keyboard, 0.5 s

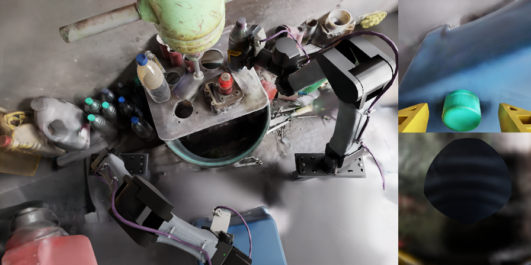R 64 686 519, -78 8 63, 63 -1 78, 68. L -25 888 -114, -3 100 0, 97 2 -22, 56. Camera 812, -9 95 29, 100 9 0

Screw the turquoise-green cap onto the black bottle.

R> x10 L> s1 j1 x10
